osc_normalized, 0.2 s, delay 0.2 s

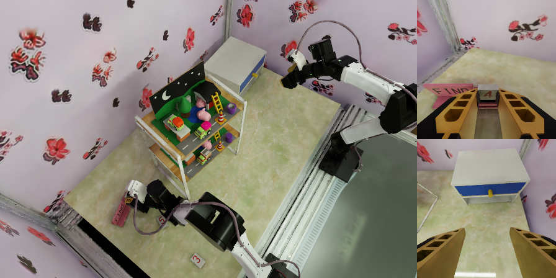R 333 -396 200, 74 1 -67, 1 -100 0, 69. L 560 349 53, 89 31 -35, 33 -94 1, 27. Camera 119 448 1024, 31 -42 -86, -81 -59 0

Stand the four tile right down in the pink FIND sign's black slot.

[0.000, 0.000, 0.000, 0.000, 0.000, 0.000, -0.50, -0.001, -0.001, -0.003, -0.001, 0.003, 0.008, 0.66]
